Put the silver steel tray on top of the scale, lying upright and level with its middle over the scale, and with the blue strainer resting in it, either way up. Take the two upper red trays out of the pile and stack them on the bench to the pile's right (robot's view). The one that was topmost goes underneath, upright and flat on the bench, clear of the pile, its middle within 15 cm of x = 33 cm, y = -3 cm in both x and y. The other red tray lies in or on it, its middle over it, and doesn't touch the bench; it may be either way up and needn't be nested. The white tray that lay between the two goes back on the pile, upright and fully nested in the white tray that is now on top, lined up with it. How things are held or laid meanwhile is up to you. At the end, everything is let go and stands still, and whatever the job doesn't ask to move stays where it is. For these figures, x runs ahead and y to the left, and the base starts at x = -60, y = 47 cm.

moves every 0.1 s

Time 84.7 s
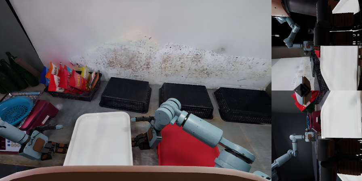C545 R495661333402480509522416549134e574605281 L406661323595479521528588462134e347604255 E500545

R499499500500500500508 L501500500500500500508
R499499500500500500505
R499499500500500500505
R499499499500500500505
R503500500500500501505 L496500499
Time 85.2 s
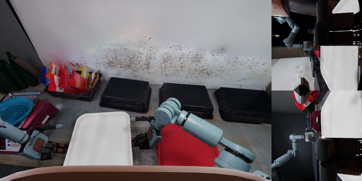C545 R494661333402480509522416549138e574605281 L406661323595478521528588462137e347603255 E500545

R508500501500500501505 L492499499
R512500501 L488500499
R513499501 L486500499
R511494501 L488493500
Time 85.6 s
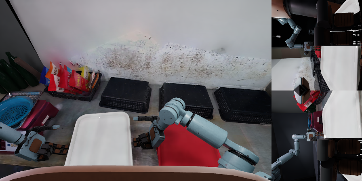C545 R498659332403478508523416549143e578607281 L402660322595478520529588462141e345602254 E500545

R509488501 L491487500
R509480501 L491480500
R510474502 L489474499
R508479502e510495508 L491480500
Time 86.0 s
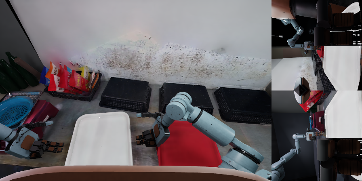C545 R502651332403478509523416549143e581607283 L398651322595478521529588462141e341596254 E500545

R505487501e508496506 L494488500
R503495501 L497494500
hold
hold
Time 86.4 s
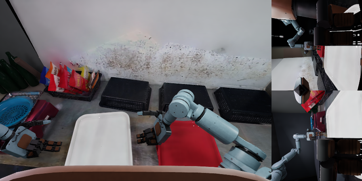C545 R503648333403478508523416549143e583606284 L397649322595478520529588462141e340595253 E500545

hold
hold
hold
hold
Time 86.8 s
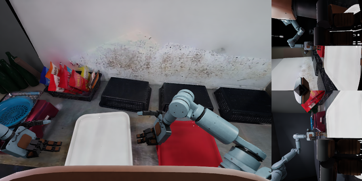C545 R503648333403478508523416549143e583606284 L397649322595478520529588462141e340594253 E500545

hold
hold
hold
hold
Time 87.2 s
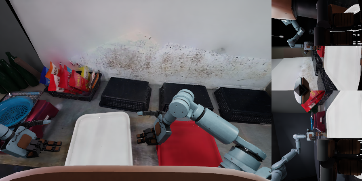C545 R503648333403478508523416549143e583606284 L397649322595478520529588462141e340594253 E500545

hold
hold
hold
hold
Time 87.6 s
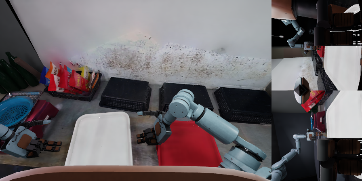C545 R503648333403478508523416549143e583606284 L397649322595478520529588462141e340594253 E500545

done
